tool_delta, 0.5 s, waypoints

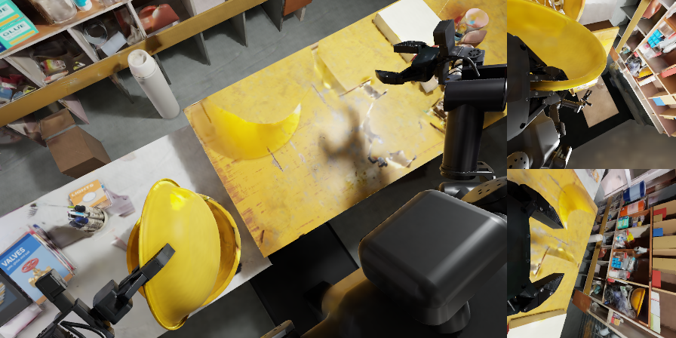R 397 790 565, -64 58 50, 60 -2 80, 103. L -190 666 -5, 67 22 71, 45 -88 -15, 17. Camera 1153, 0 97 26, 100 0 0

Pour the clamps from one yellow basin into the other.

L499505510505491509483
